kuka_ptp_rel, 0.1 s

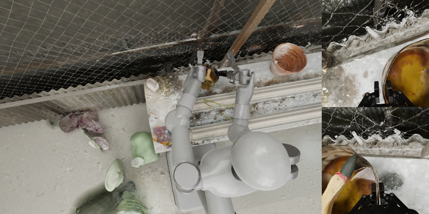R joints 38 -11 21 -71 -51 64 52, 626 -181 135, 56 28 -78, 17 -96 -23, 5. L joints -71 -8 71 -30 -95 51 34, 638 -29 136, 42 -14 -90, -24 -97 4, 13. Camera 98 322 1357, 27 -5 -96, -17 -99 1

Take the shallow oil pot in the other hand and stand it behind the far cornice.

R: GRIP(0.0)
L: GRIP(16.2)
